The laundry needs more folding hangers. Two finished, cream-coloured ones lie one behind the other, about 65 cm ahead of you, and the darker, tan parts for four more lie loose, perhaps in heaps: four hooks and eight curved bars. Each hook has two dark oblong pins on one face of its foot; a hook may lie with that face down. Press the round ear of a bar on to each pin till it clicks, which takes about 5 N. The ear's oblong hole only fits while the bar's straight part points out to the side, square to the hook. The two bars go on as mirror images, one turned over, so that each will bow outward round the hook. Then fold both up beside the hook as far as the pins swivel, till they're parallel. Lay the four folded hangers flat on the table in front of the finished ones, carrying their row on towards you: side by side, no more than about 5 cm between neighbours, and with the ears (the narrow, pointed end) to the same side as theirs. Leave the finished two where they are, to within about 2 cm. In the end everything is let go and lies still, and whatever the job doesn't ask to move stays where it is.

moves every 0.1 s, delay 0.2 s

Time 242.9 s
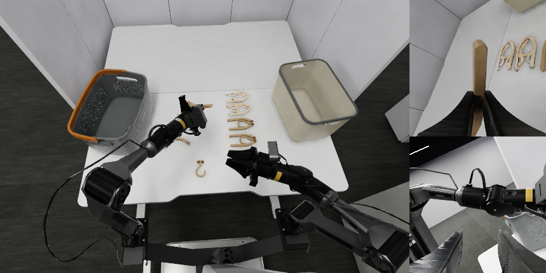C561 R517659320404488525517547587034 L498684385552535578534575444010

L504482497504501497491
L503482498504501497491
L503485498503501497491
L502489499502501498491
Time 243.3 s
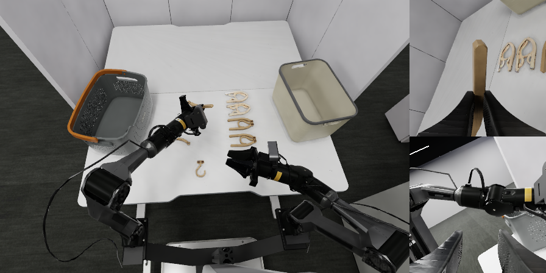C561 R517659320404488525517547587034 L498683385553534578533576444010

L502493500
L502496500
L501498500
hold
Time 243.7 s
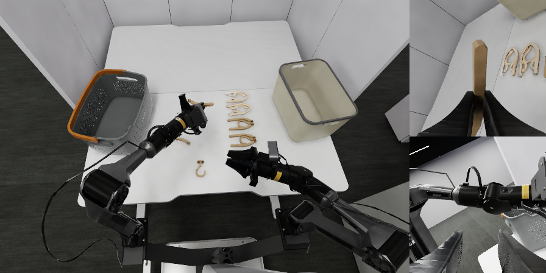C561 R517659320404488525517547587034 L499680385554531578535576446010

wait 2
L504496493506504504491
L508492484512509507491
L511490477516512510491
L511491474517513510491
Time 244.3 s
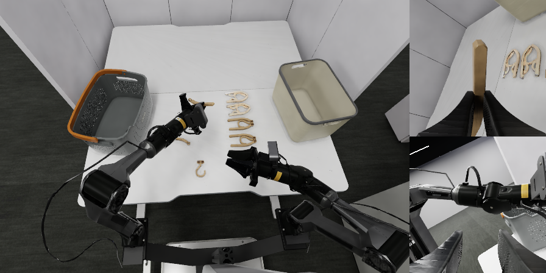C561 R517659320404488525517547587034 L500678384556529578532579448010

L511493472518513511491
L511494471518513511491
L511495470518513511491
L510495469518513511491
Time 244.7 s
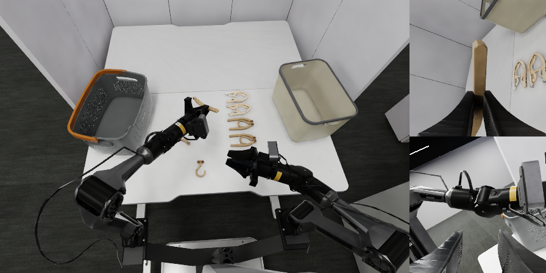C561 R517659320404488525517547587034 L504674376564521574516591461010

L509496468519513510491
L509496467519513510491
L509497466520513509491
L508498465520513509491
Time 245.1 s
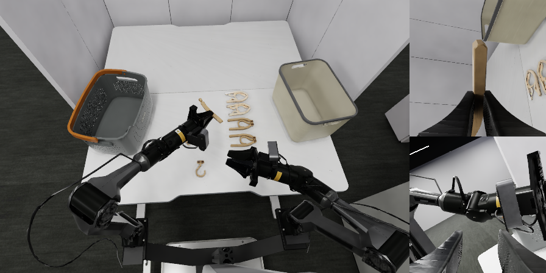C561 R517659320404488525517547587034 L507670366573513567501598479010

L507498464520513508491
L506499463520512508491
L506500462520512507491
L505500461520512507491
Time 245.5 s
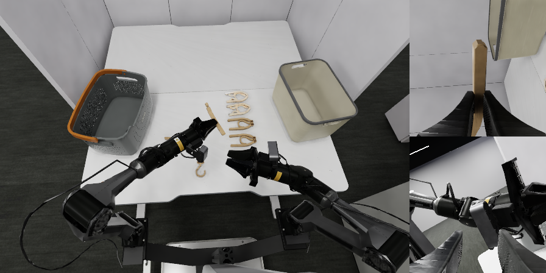C561 R517659320404488525517547587034 L510667355582506557491600503010

L504501461521512506491
L503501460521512506491
L501503459521511505491
L500503458521511504491
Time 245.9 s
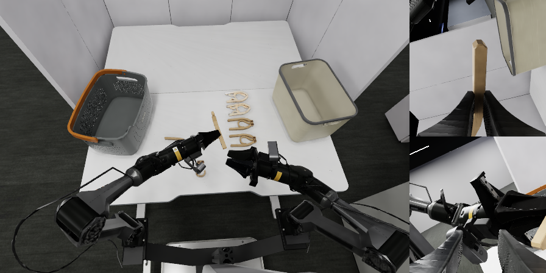C561 R517659320404488525517547587034 L512665342589499546487595527010

L499504460520511503491
L499505464518510503491
L499505470515508503491
L498506476511506502491
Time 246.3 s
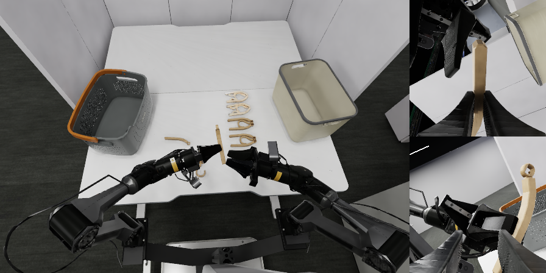C561 R517659320404488525517547587034 L513665329594493533489585551010

L498506481509504502491
L498507484507504501491
L498507487505503501491
L498507489504502501491
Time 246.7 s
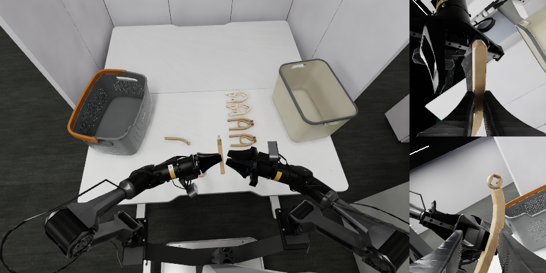C561 R517659320404488525517547587034 L512664321597491524492578563010

L499507490504502502491
L499506491504502502491
L499506491504502501491
L499507494503501501491
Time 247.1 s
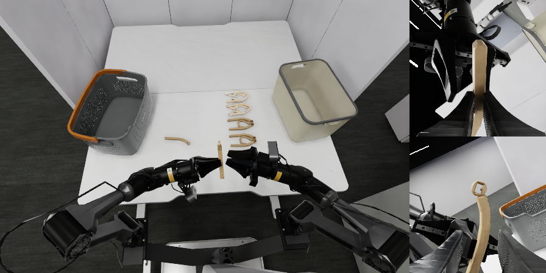C561 R517659320404488525517547587034 L512665317597489521494574567010

L499507496
L499506499
L499506500
L499506501
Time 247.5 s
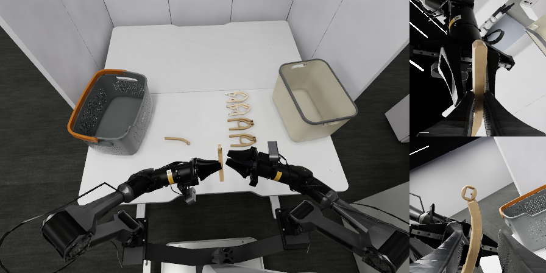C561 R517659320404488525517547587034 L512665315598489518495571570010

L499506501
L500505501
L500503501
L500502501
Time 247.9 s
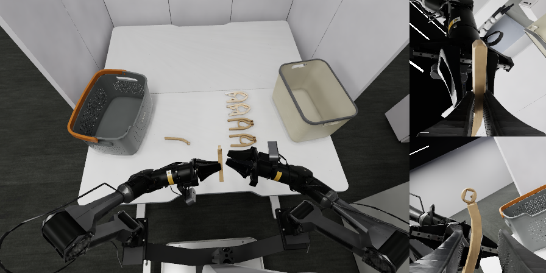C561 R517659320404488525517547587034 L512666315598489518495571570010

hold
hold
hold
hold
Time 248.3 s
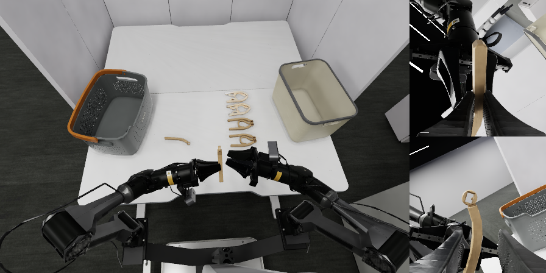C561 R517659320404488525517547587034 L512666315598490518494571570010

R498498500501494500500
R496495501502488500500
R490492499503488501500
R484495499501491501500
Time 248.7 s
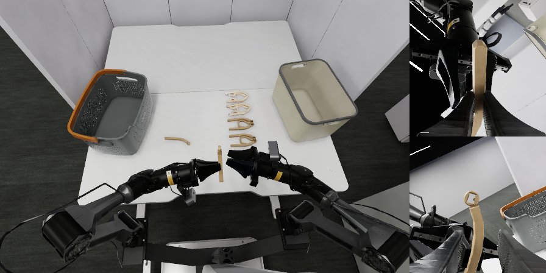C561 R517658320404487523515545588034 L512666315598489519494571570010

R486498500500495500500
R490499501
R495499503
R497500503
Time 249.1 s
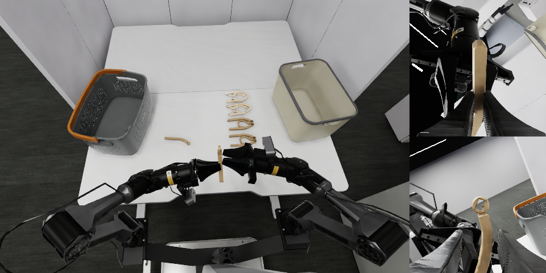C561 R514656319402486513506544590034 L512666315598489519494571570010

R498500503
R499500503
R499500504
R499500503
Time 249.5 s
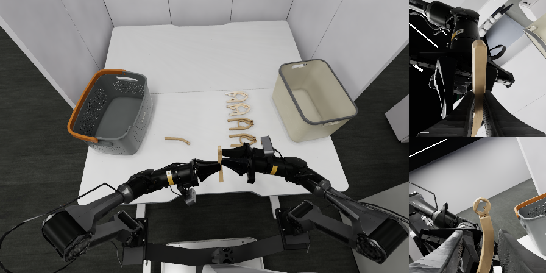C561 R513656319402486513506543590034 L512666315598489519494571570010

R499500503500501500467
R500500502500501500467
R500500501500500500481
R499500498500499500491
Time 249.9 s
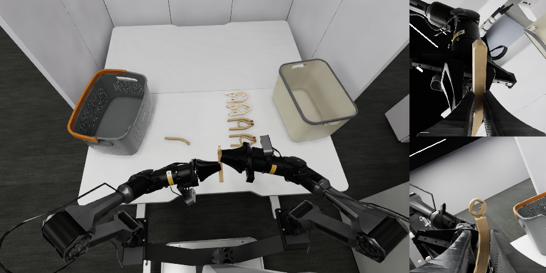C561 R512657320402487514507544589015 L512666315598489519494571570009

R500499498500499501491
R500499498500499501491
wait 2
L500500501500500500523
L500500501500500501523
L500500501500500500517
hold
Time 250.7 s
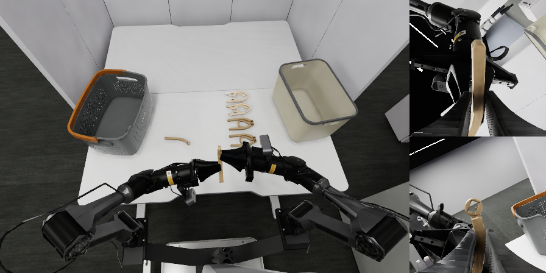C561 R512657321402487514507544590011 L512666315598490519494572570022

R500501501 L500498499
R500502501 L500498499
R500502502 L500498499
R500502502 L500498499
R500502501 L500498499
R510502508501507496491 L486500499499497504500
R519503515502513494491 L472503500497492509500
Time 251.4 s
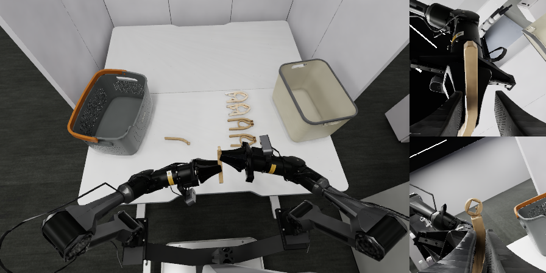C561 R512656320402486513505544589010 L512666315598490519494572570032

R517501526505516493491 L472503515496487510500
R511500533508517493491 L480505530494484509500
R505498532510514494491 L488504535495485506500
R504497534511514495491 L491499539496484504500
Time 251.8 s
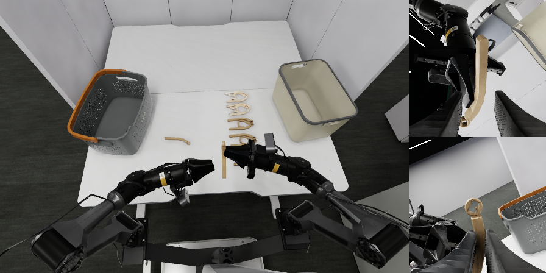C561 R516657326404491525518542589010 L506666317596497527484573567032

R503497536510513495491 L492499542496484503500
R503499537509514494491 L493500545494483502500
R503500538509514492491 L491502548493482502500
R504502539508514491491 L490503549493482503500
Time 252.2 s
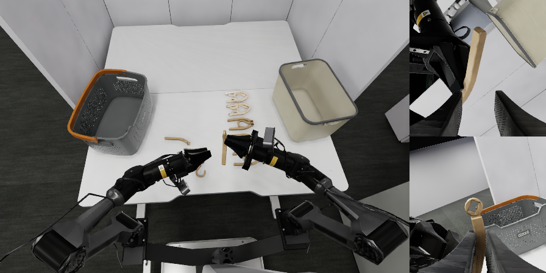C561 R517657336408493538534532589010 L503666329591503541470574560032

R504501536508513491491 L489504546494483503500
R504504535508512490491 L487506545493483503500
R505507536507513489491 L486508545492483503500
R504507532507511489491 L486508541492484503500
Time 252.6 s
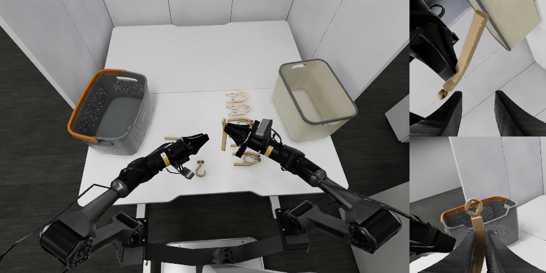C561 R518660349414499551550522584010 L500667343582508556459577549032

R505509532506511487491 L485510541491484503500
R505511533505511486491 L483511542491483503500
R505510529505509487491 L484511537492485503500
R505513529504509486491 L482513536490484503500
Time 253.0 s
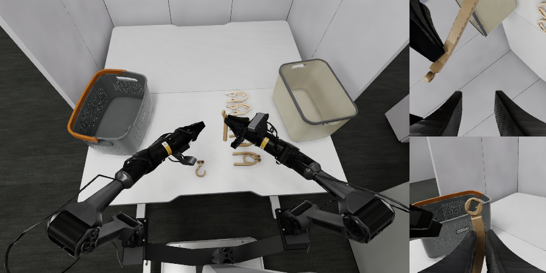C561 R519664360422506562562509578010 L496669356571516568449579535032

R505516529503509484491 L481515537489483503500
R504513525503507486491 L483514531490486503500
R505517524502507484491 L481517530489485503500
R505521525501506482491 L479520531487484503500
